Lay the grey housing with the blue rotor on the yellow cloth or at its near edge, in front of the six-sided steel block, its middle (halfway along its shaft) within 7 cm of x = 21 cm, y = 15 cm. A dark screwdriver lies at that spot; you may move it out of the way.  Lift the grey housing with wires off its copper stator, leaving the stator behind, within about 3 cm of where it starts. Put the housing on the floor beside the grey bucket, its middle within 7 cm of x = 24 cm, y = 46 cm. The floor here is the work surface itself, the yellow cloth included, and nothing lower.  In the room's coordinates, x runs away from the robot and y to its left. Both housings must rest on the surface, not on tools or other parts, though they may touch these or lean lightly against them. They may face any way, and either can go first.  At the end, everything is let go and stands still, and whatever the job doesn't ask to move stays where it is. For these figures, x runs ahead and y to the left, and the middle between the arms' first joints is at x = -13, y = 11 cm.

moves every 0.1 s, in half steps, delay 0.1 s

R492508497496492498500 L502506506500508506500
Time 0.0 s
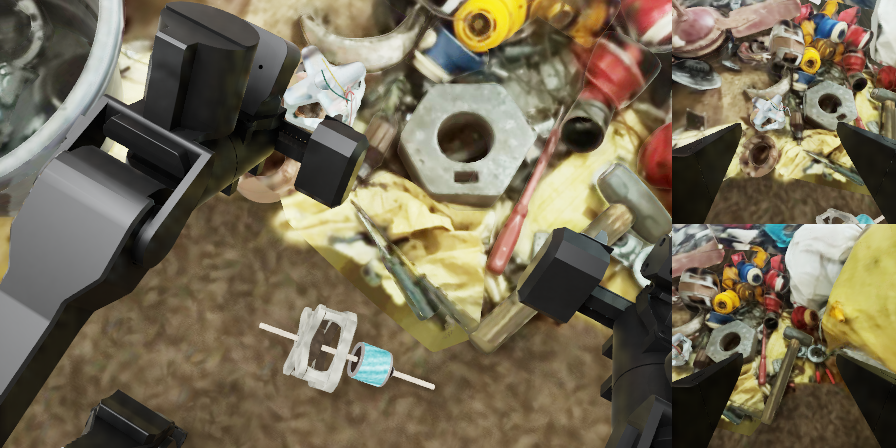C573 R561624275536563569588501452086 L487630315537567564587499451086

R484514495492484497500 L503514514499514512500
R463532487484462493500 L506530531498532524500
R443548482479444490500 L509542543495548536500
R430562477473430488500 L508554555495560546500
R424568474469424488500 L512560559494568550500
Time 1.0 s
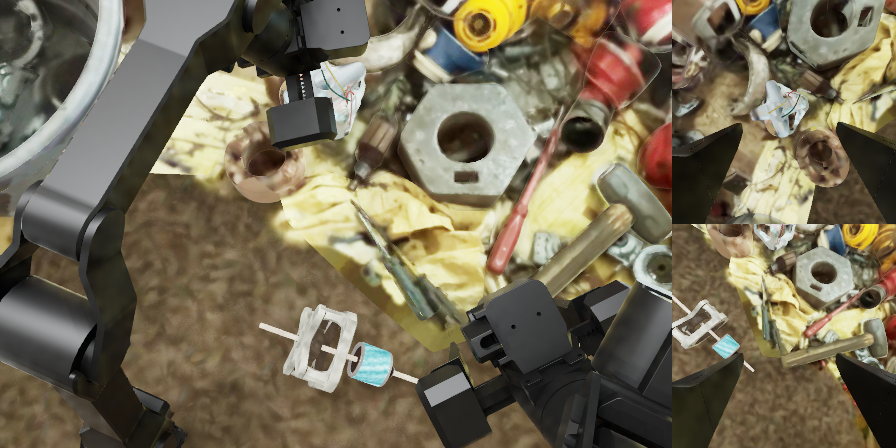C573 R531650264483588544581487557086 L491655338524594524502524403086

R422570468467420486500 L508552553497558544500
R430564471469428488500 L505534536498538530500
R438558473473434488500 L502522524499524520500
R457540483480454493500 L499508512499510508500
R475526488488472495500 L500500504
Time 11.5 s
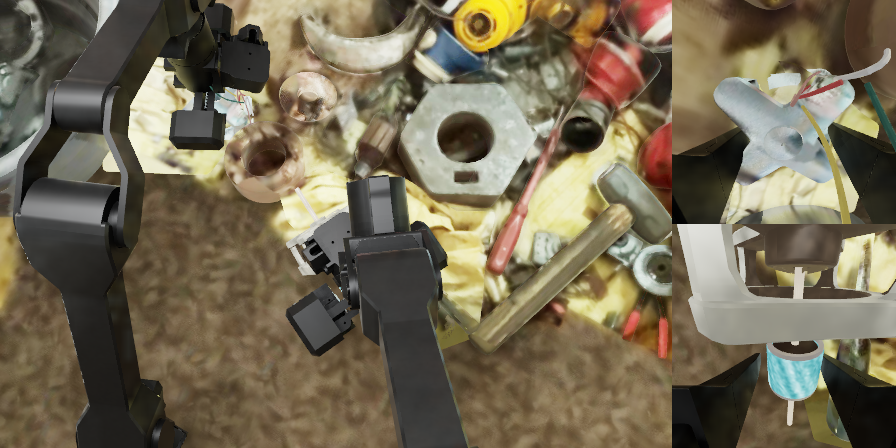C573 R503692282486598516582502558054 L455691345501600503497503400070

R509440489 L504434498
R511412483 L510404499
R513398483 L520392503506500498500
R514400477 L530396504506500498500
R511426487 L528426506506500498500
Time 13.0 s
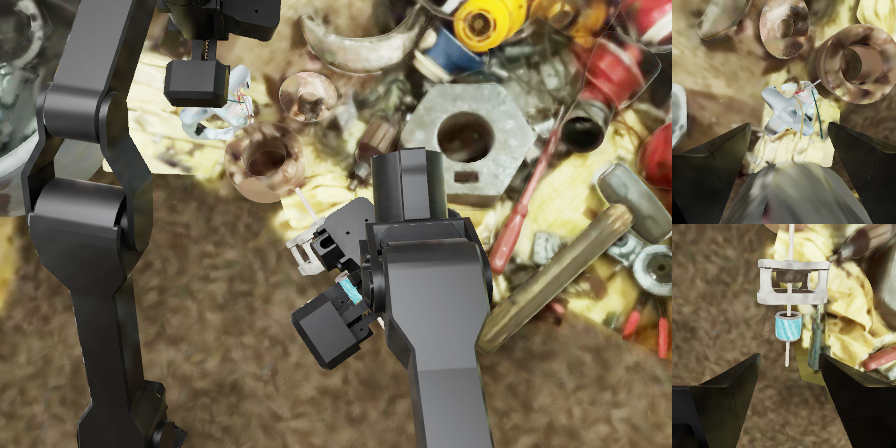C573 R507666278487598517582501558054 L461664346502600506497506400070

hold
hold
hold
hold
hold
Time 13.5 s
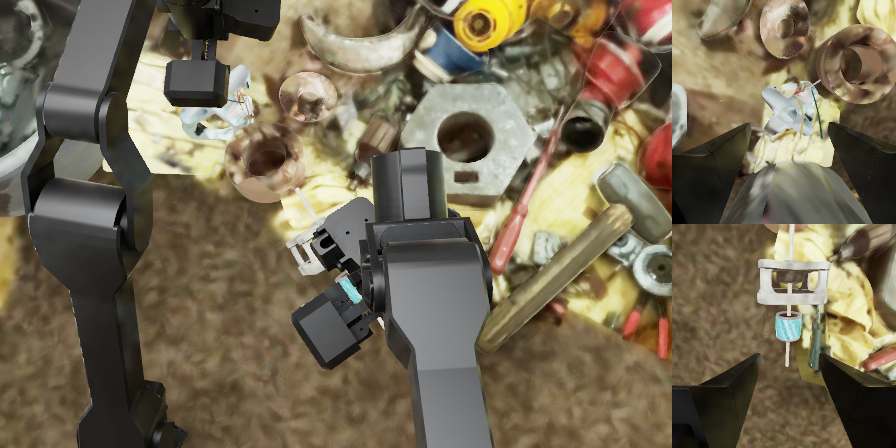C573 R507666278487598517582502558054 L461664346502600506497506400070

hold
hold
hold
hold
hold
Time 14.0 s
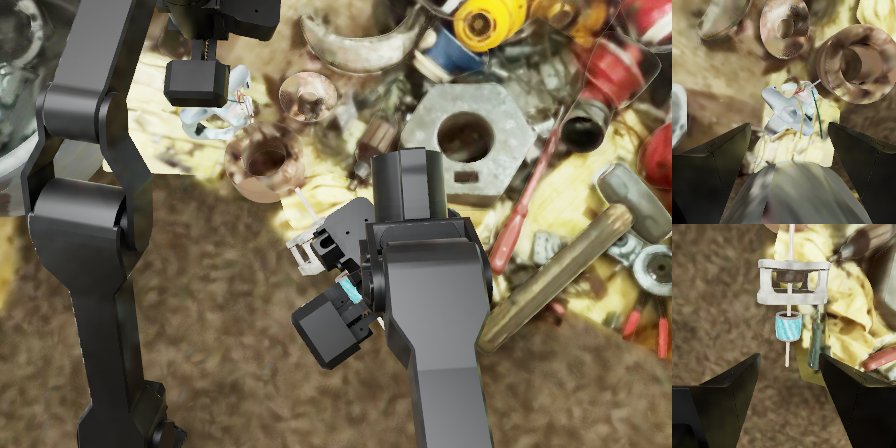C573 R507666278487598517582502558054 L461664346502600506497506400070

done
